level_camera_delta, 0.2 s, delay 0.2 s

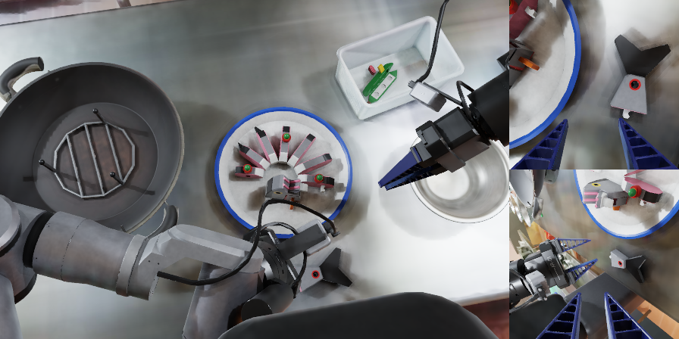R 208 646 187, -74 59 -31, 61 79 4, 25. L 54 767 84, 36 90 25, 49 5 -87, 53. Camera 838, 0 95 31, 100 0 0

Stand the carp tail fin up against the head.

R497494473497488514501 L543515469491527508499
